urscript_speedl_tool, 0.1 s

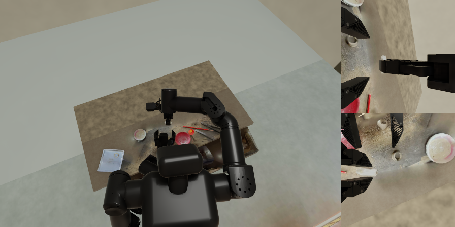R -23 1180 602, 0 100 0, 2 0 100, 23. L -43 1196 546, 2 43 90, 100 1 -2, 83. Camera 1254, -1 87 49, 100 1 0

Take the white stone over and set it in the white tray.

speedl(in_tool([0.001, -0.003, 0.023, 0.03, 0.01, 0.02]), a=5) # right
rq_move(255) # right
speedl(in_tool([0.028, 0.033, 0.087, 0.02, -0.03, -0.05]), a=5) # left
rq_move(48) # left
